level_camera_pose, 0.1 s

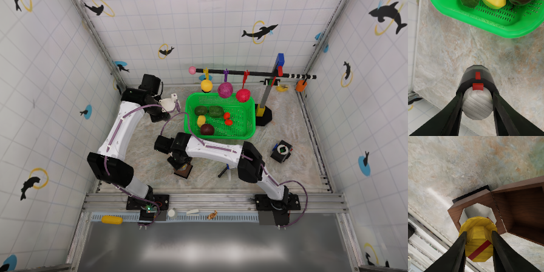R -141 835 340, -15 98 15, 71 0 71, 24. L -211 696 524, 11 90 41, 29 37 -88, 29. Camera 945, -3 87 50, 100 4 0
R465709335485598515571500571024 L447674381511590541529537412029

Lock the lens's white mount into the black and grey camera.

R465709335485598515571501571012 L447674381511590541529537412018
